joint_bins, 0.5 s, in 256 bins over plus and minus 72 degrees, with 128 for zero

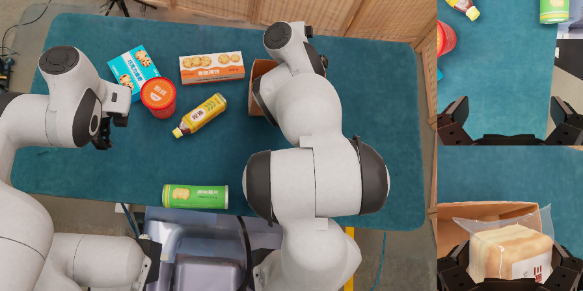R joints 44 17 -42 -125 -28 150 -18, 610 -279 185, 26 -41 -87, -5 -91 41, 79. L joints 1 -40 0 -154 0 113 45, 327 253 307, -2 -1 -100, -100 -2 2, 85. Camera 19 -43 1194, 30 2 -95, 8 -100 1

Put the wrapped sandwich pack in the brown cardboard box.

128 128 128 128 128 128 128 237 128 128 128 128 128 128 128 255
